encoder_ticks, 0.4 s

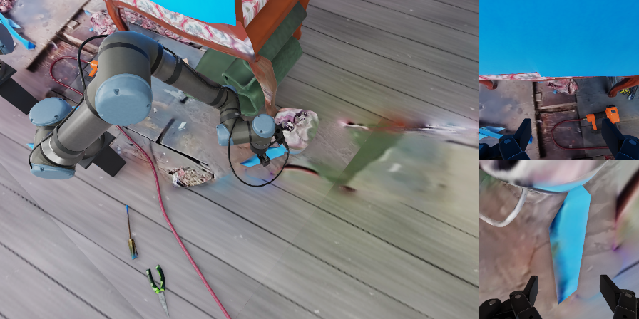R joints -137 -141 -92 -39 96 -19, 379 -860 96, 8 7 -99, -46 -88 -10, 80. L joints -46 -53 -111 -87 72 42, 367 357 648, 47 -1 -89, -2 -100 0, 88. Camera -56 -1095 1188, 31 24 -92, 56 -83 -3
492,447,1006,1600,3144,1829,80,1525,1448,787,1064,2869,2521,88

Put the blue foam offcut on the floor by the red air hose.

495,413,1013,1630,3145,1832,80,1525,1448,787,1064,2869,2521,88
